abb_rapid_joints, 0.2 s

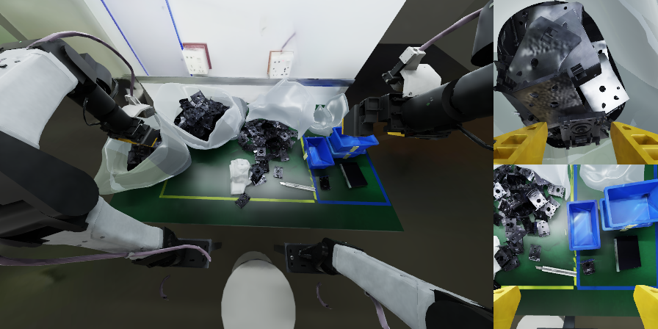R joints -13 77 98 -85 -7 -11, 272 -271 300, 46 2 -89, 1 -100 -2, 94. L joints 22 103 99 -83 0 32, 315 359 174, 6 3 -100, -16 -99 -4, 52. Camera 43 -1 536, 48 3 -88, 4 -100 -1
T_ROB_R: MoveAbsJ [-13.0,76.7,97.8,-84.6,-6.7,-11.0], vmax, fine, tool0;
T_ROB_R: g_MoveTo 94.0;
T_ROB_L: MoveAbsJ [21.9,102.5,98.5,-82.5,0.0,31.8], vmax, fine, tool0;
T_ROB_L: g_MoveTo 51.7;

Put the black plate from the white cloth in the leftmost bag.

T_ROB_L: MoveAbsJ [21.8,100.6,100.8,-83.6,0.1,31.6], vmax, fine, tool0;
T_ROB_L: g_MoveTo 51.5;
